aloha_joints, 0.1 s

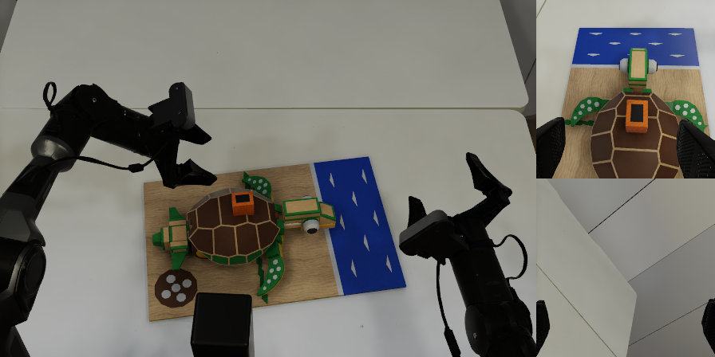R joints 11 49 -27 4 -13 -56, 300 -248 325, 98 19 -6, 17 -60 78, 98. L joints -10 100 -87 -46 67 83, 381 103 250, 19 -70 -69, -97 -22 -4, 72. Camera -239 -34 1082, 58 3 -82, 6 -100 0
[-0.166, 1.744, -1.523, -0.797, 1.163, 1.443, 0.72, 0.184, 0.856, -0.468, 0.065, -0.234, -0.975, 0.99]

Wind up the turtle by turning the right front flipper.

[-0.174, 1.752, -1.547, -0.763, 1.182, 1.406, 0.72, 0.184, 0.856, -0.468, 0.065, -0.234, -0.975, 1.00]
